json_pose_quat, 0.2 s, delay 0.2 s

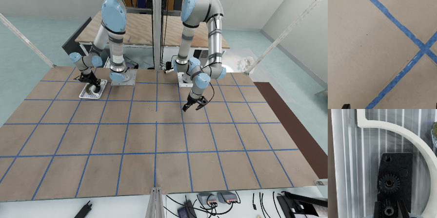R 159 -598 37, 0 0 -100, -6 -100 0, 21. L 467 258 133, 0 0 -100, 68 -73 0, 88. Camera 866 9 805, -50 7 -86, 3 100 6
{"right": {"position": [0.159, -0.598, 0.037], "rotation": [0.002, 1.000, -0.029, -0.001], "gripper": 0.021}, "left": {"position": [0.467, 0.258, 0.133], "rotation": [0.001, -0.931, -0.365, -0.003], "gripper": 0.088}}

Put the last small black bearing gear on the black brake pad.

{"right": {"position": [0.159, -0.598, 0.034], "rotation": [-0.003, 0.999, -0.034, -0.001], "gripper": 0.033}, "left": {"rotation": [0.001, -0.931, -0.366, -0.002]}}
